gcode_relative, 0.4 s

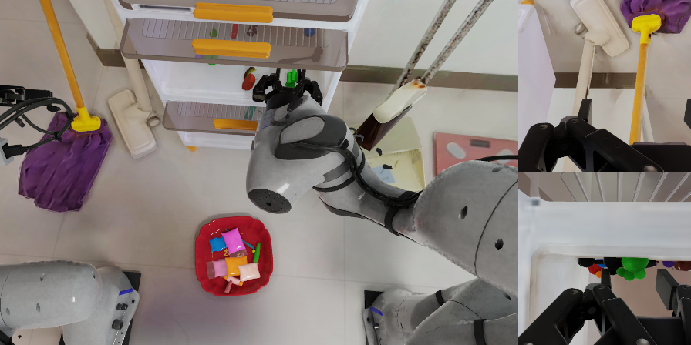R 481 -58 343, 93 -9 -34, 9 100 -1, 49. L 349 440 404, 50 2 -86, 0 100 2, 89. Camera 30 -22 969, 33 2 -94, 7 -100 0

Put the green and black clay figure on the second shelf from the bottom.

T1 G91 G1 X0.2 Y-0.3 Z-0.7 A0.0 B0.0 C0.0 S49.8
T2 G91 G1 X0.0 Y0.0 Z0.0 A0.0 B0.0 C0.0 S88.8
